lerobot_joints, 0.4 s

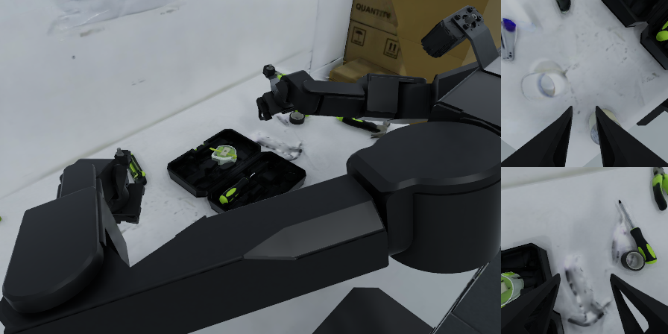R joints -45 22 57 -84 -38 -60 67, 561 -180 92, 55 -13 -83, -23 -97 0, 76. L joints 72 -59 -90 80 76 -23 -57, 478 346 118, 18 -19 -96, -71 -70 0, 34. Camera -56 514 708, 53 -52 -67, -70 -71 0
{"right_j1.pos": -45.3, "right_j2.pos": 22.1, "right_j3.pos": 56.7, "right_j4.pos": -84.1, "right_j5.pos": -38.1, "right_j6.pos": -60.1, "right_j7.pos": 67.4, "right_grip.pos": 76, "left_j1.pos": 71.9, "left_j2.pos": -59.2, "left_j3.pos": -89.5, "left_j4.pos": 79.8, "left_j5.pos": 76.4, "left_j6.pos": -22.8, "left_j7.pos": -56.7, "left_grip.pos": 34}

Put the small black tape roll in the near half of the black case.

{"right_j1.pos": -44.3, "right_j2.pos": 21.5, "right_j3.pos": 55.4, "right_j4.pos": -81.0, "right_j5.pos": -32.7, "right_j6.pos": -74.6, "right_j7.pos": 66.7, "right_grip.pos": 77, "left_j1.pos": 71.9, "left_j2.pos": -59.2, "left_j3.pos": -89.5, "left_j4.pos": 79.8, "left_j5.pos": 76.4, "left_j6.pos": -22.8, "left_j7.pos": -56.7, "left_grip.pos": 35}
